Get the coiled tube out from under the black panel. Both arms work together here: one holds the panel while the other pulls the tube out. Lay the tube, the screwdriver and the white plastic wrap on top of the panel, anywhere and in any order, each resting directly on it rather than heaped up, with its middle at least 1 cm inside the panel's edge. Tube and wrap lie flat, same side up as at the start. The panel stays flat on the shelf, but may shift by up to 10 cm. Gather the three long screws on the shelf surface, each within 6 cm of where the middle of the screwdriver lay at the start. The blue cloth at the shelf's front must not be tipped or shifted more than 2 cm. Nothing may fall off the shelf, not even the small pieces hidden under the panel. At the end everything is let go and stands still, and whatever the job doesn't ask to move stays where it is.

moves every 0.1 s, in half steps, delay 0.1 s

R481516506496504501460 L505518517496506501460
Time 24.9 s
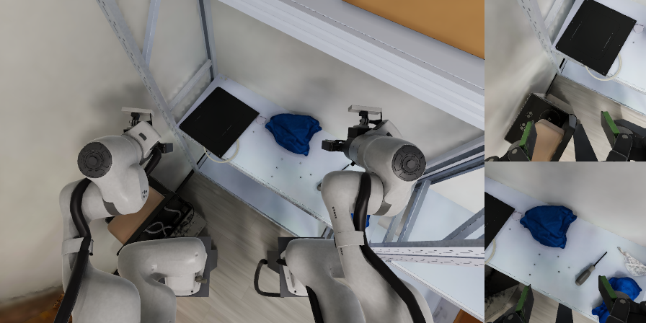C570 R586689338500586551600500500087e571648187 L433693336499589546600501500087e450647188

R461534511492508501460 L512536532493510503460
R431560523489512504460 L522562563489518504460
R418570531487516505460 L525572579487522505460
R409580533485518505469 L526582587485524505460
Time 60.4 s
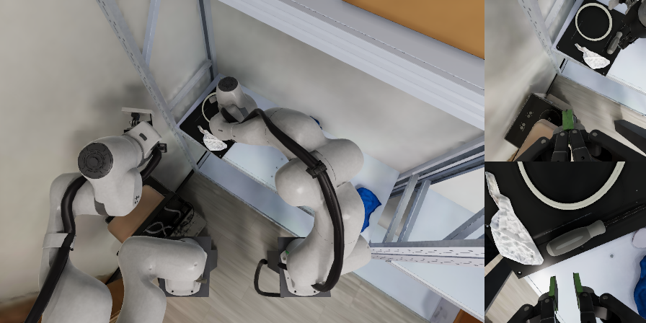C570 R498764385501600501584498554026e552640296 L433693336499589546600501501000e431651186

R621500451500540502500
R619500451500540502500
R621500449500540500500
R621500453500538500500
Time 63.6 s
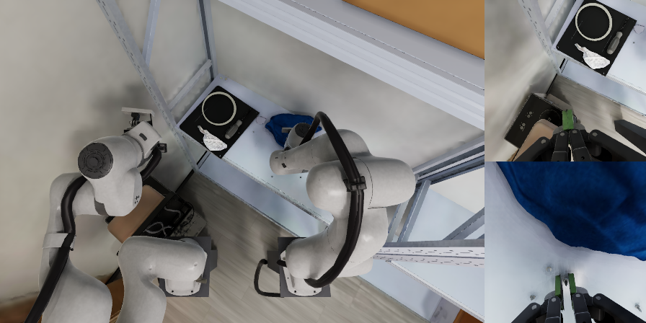C570 R561788355500600500600500507012e568631287 L433693336499589546600501501000e431651186

hold
hold
R500486502
R500468502
R500458500
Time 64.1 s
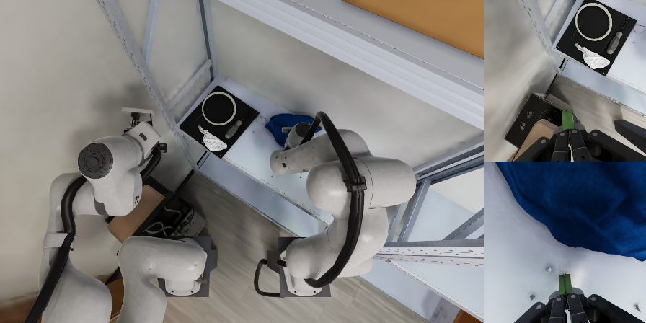C570 R562788355500600500600500507003e568631287 L433693336499589546600501501000e431651186

R499462496
R499482496
R502496498
R502502500
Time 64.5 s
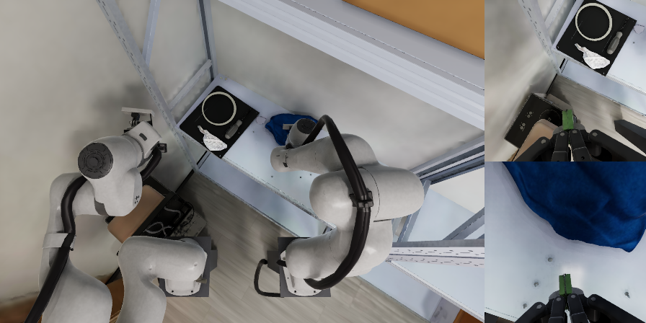C570 R562781355500600500600500507003e569628281 L433693336499589546600501501000e431651186

hold
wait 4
R527500493500506500498
R553500488500510500498
R595498476500518500497
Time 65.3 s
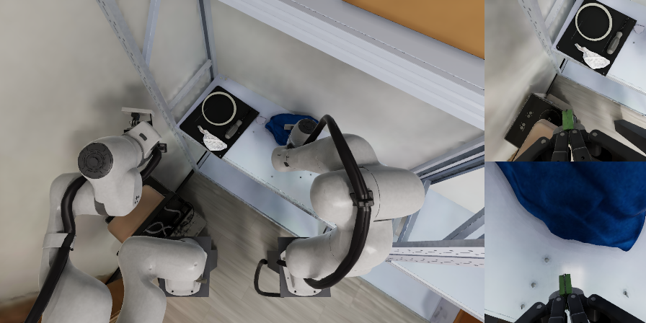C570 R565781354500600500600500504003e570628281 L433693336499589546600501501000e431651186

R615496471500522500498
R628496466500524500498
R628498468500524500498
R622500469500524500497
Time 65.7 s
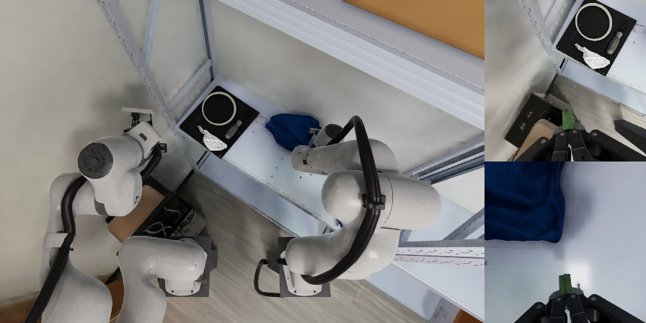C570 R589781349500600500599500487003e576627278 L433693336499589546600501501000e431651186

R623502471500524500497
R603516475500518500498
R584530482500512500498
R545536492
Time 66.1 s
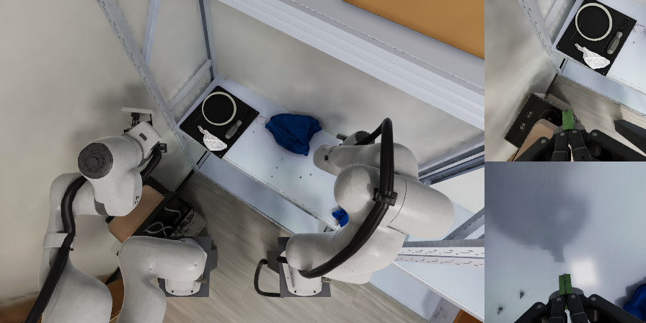C570 R613783343500600500596500472003e582628278 L433693336499589546600501501000e431651186

R524530498
R504516501
R500508500
R500502500500500500520
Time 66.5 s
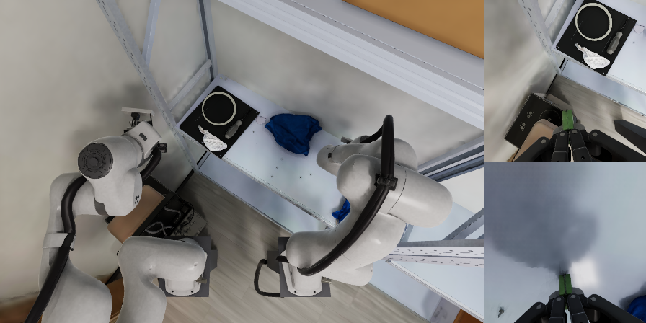C570 R617788342500600500595500470003e585631284 L433693336499589546600501501000e431651186

R500500500500500500520
R500500500500500500517
R500500500500500500508
hold
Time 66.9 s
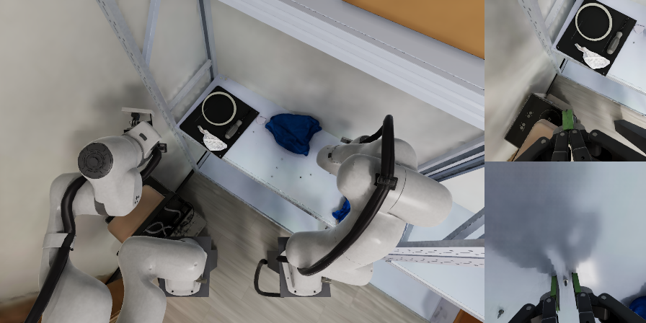C570 R617788342500600500595500470022e585631284 L433693336499589546600501501000e431651186

hold
R494474499
R490450500
R448436493
R414446487
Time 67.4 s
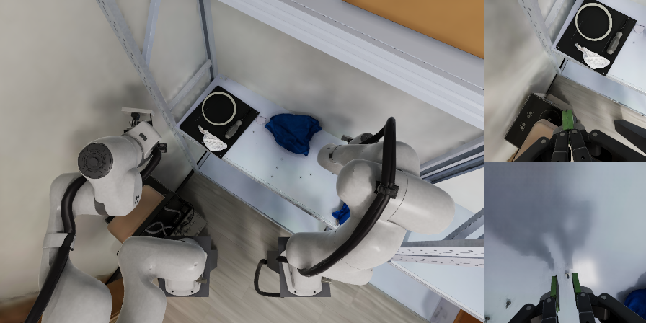C570 R615782342499600500595501470022e583628279 L433693336499589546600501501000e431651186

R392478488500498498500
R399496490
R425504492
R444502494500498500500
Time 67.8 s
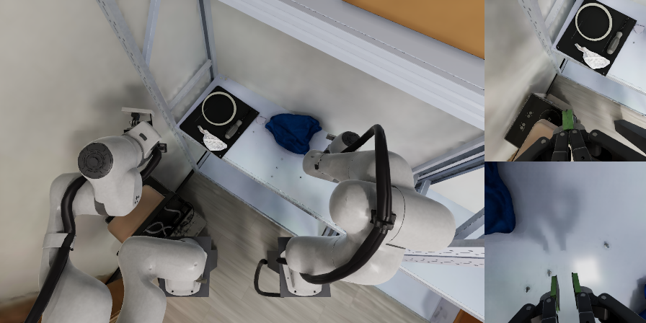C570 R595778340500600500596500471022e577624270 L433693336499589546600501501000e431651186

R477496496
R493498497
hold
hold
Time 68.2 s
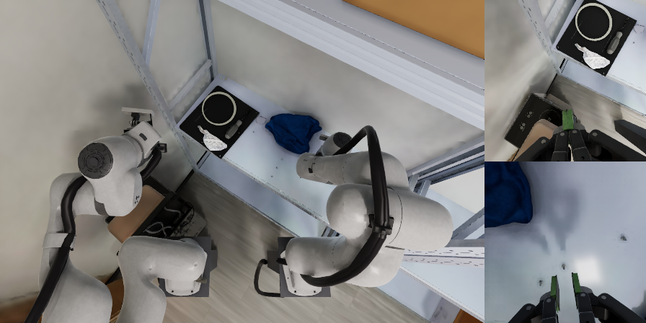C570 R590778340500600500596500472022e575624269 L433693336499589546600501501000e431651186

R498524500
R496548501
R496560503
R499548504
R501520504502500500478
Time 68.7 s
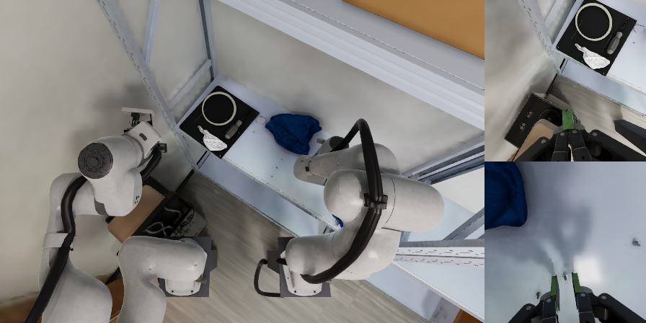C570 R590787340500600500596500472022e576627278 L433693336499589546600501501000e431651186

R500508502500500500478
R498502500500500500481
R498502500500500500491
hold
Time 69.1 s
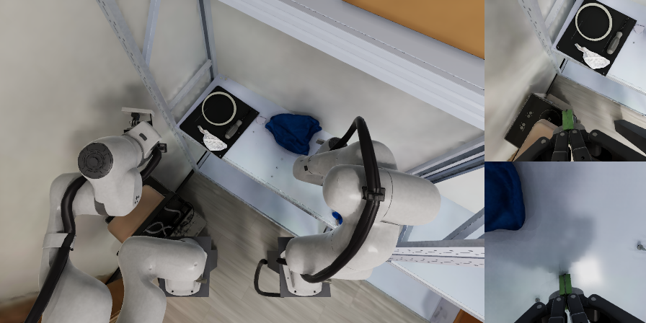C570 R590788340500600500596500472002e576628281 L433693336499589546600501501000e431651186

hold
R500484500
R500468500
R500458498
R499462496
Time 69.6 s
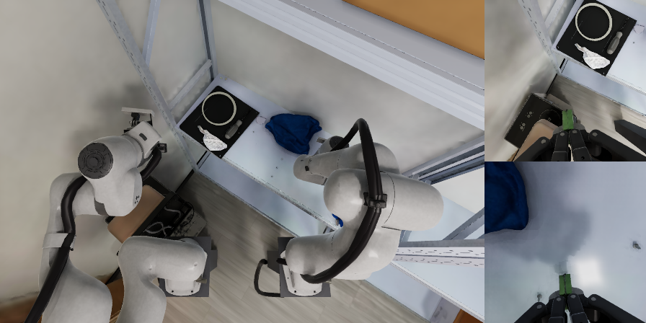C570 R590786341500600500596500472002e576627278 L433693336499589546600501501000e431651186

R499482496
R500494498
hold
hold
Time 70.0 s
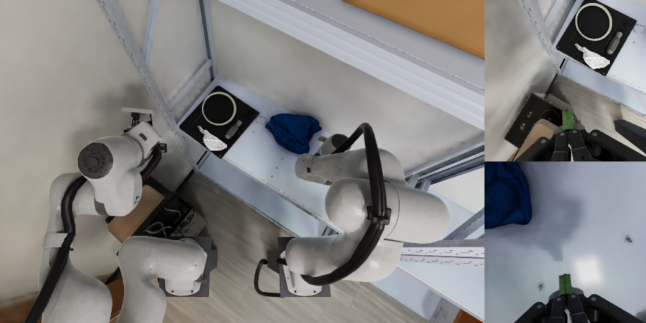C570 R590781340500600500596500472002e576625272 L433693336499589546600501501000e431651186

hold
R526500497
R551500492
R589500487500502500498
R605500487
R595516488
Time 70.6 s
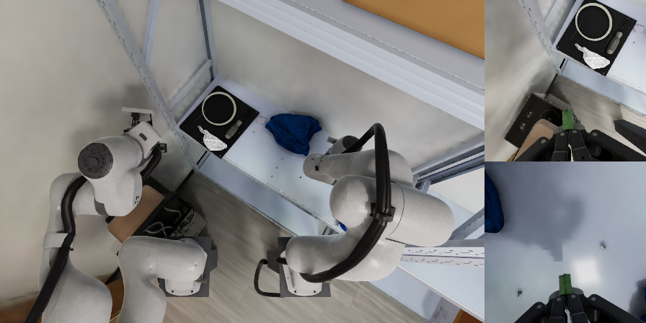C570 R602781338500600500596500471002e578625273 L433693336499589546600501501000e431651186

R573530490
R536538497
R518532501
R500518502
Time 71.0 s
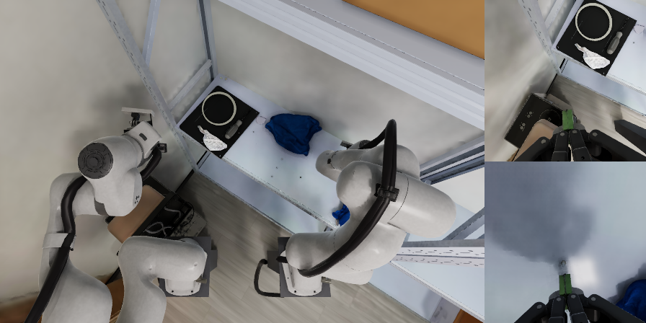C570 R616787336500600500596500471002e583628279 L433693336499589546600501501000e431651186

R500510502
R500502502500502500520
R500500500500502500520
R500500500500500500517
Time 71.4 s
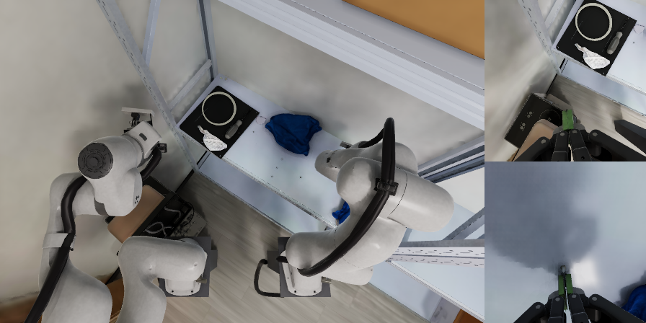C570 R616788336500600500595500470009e584629282 L433693336499589546600501501000e431651186

R500500500500500500508
hold
hold
R494476499
R490452500
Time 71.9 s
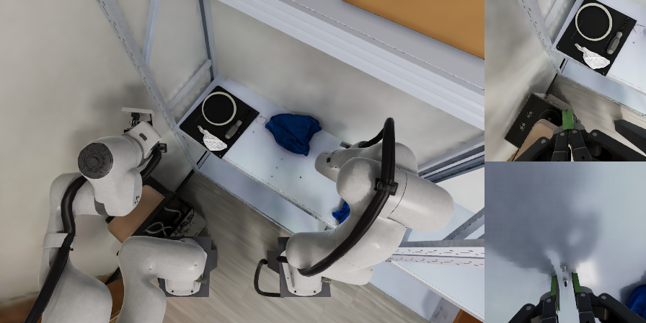C570 R616788337500600500595500470022e583629280 L433693336499589546600501501000e431651186

R453436499
R420442495
R387474495498498500500
R379494496
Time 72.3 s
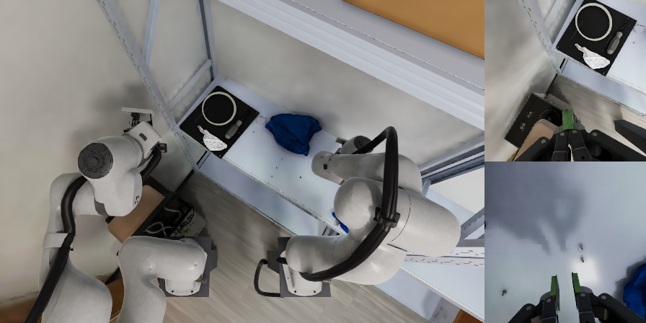C570 R604777337500600500596500470022e578624269 L433693336499589546600501501000e431651186

R392506498500498500500
R403502502
R431500499
R445500500
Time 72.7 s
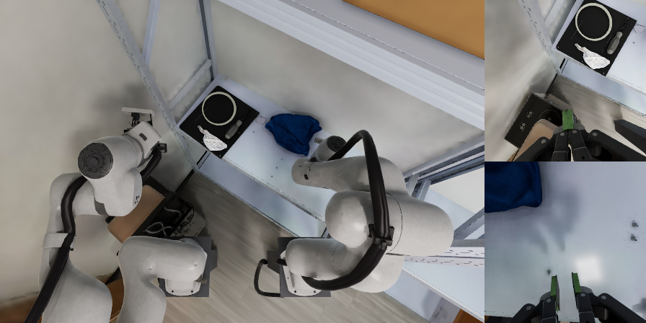C570 R583778336500600500596500472022e574623266 L433693336499589546600501501000e431651186

R475500498
R492500499
R504498499
hold
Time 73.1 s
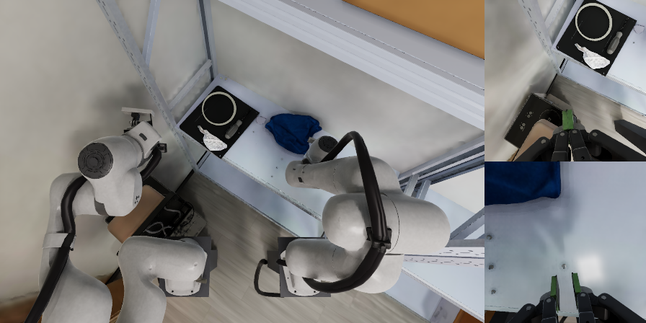C570 R577778336500600500596500472022e572623266 L433693336499589546600501501000e431651186

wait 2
R500524498
R498550498
R498560502
R497550507
R497520507500500500478
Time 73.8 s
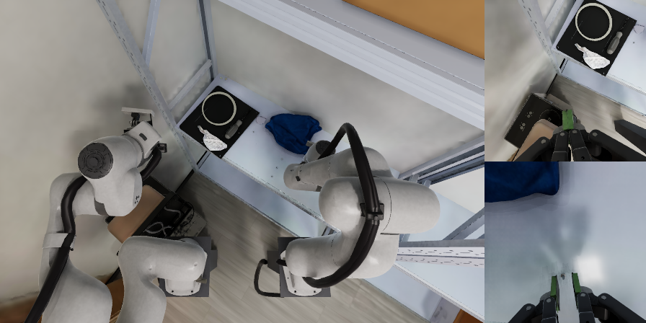C570 R578787336500600500596500472022e573626276 L433693336499589546600501501000e431651186

R498508502500500500478
R498500502500500500482
R498500500500500500491
hold
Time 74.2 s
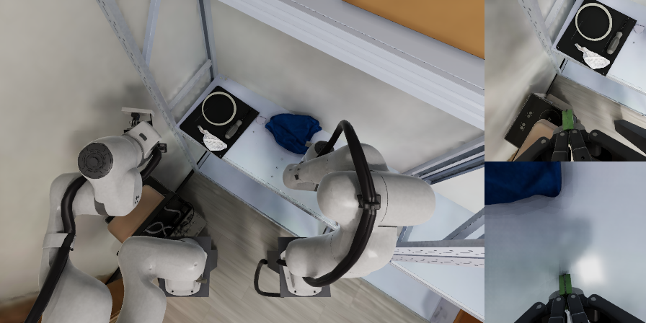C570 R578788336500600500596500472003e572627279 L433693336499589546600501501000e431651186

hold
R500484500
R500468500
R500458498
R499464496
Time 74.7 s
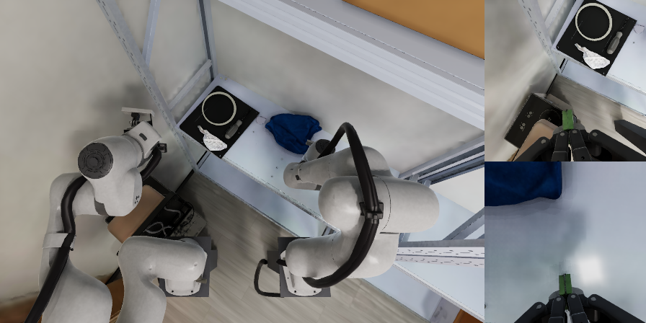C570 R578784337500600500596500472003e572625275 L433693336499589546600501501000e431651186

R500484498
R500496500
hold
hold
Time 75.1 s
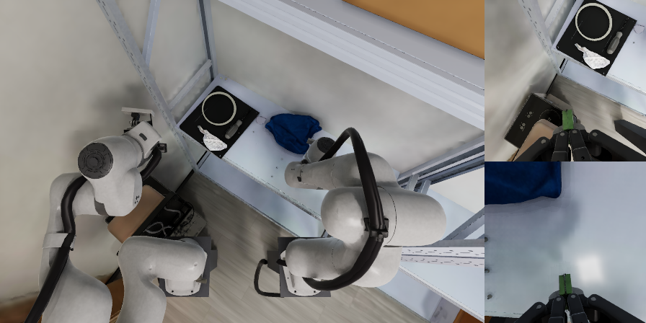C570 R577781336500600500596500472003e573624269 L433693336499589546600501501000e431651186

hold
R524500498
R548500493
R587500488
R605500485500502500497
R615502483
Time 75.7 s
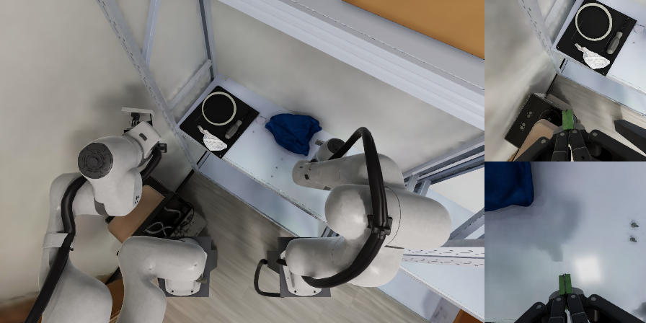C570 R590781335500600500596500471003e575624269 L433693336499589546600501501000e431651186

R611504483
R587518488
R570530491
R536536497
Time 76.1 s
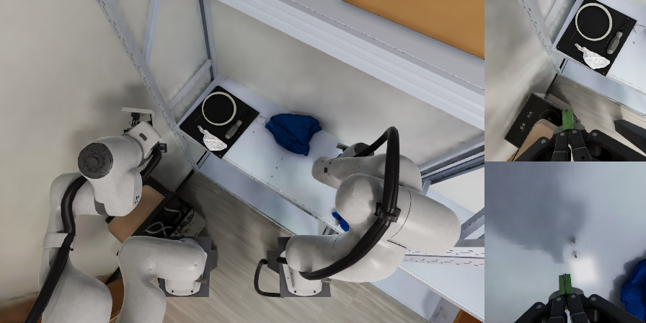C570 R611783331500600499596499470003e580625272 L433693336499589546600501501000e431651186

R518530501
R500516502
R500508500
R500502500502500502519
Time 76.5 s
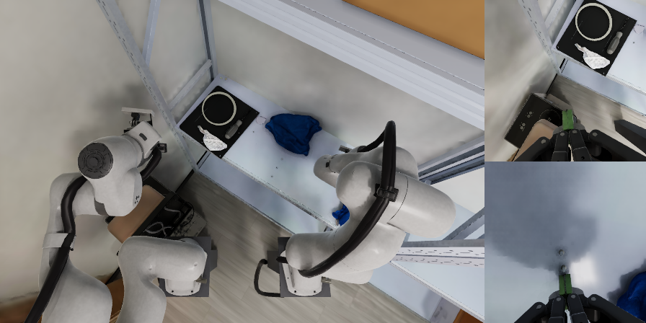C570 R614788331500600499596499471003e583628279 L433693336499589546600501501000e431651186

R500500500502500502519
R498500500500500500517
R498500500500500500508
hold
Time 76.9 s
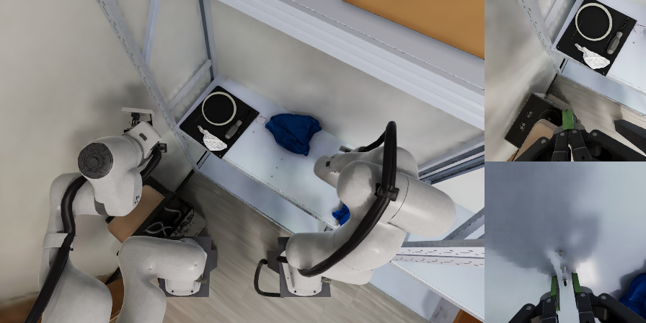C570 R614788331500600500596500471022e583628279 L433693336499589546600501501000e431651186

hold
hold
hold
hold
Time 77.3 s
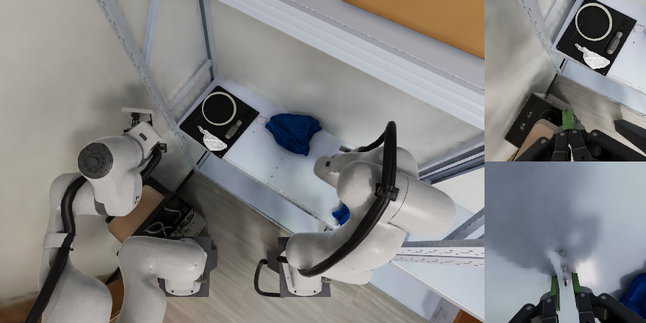C570 R614788331500600500596500471022e583628278 L433693336499589546600501501000e431651186

hold
R498470500
R496440503
R481396516
R470376526
R465376531
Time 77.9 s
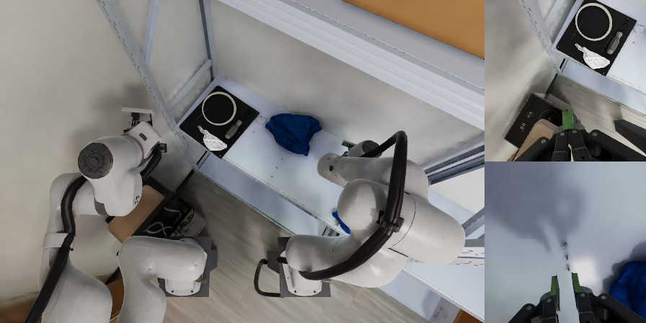C570 R612774334500600501596500471022e580623265 L433693336499589546600501501000e431651186

R471386528
R478418522
R483440517
R493474505
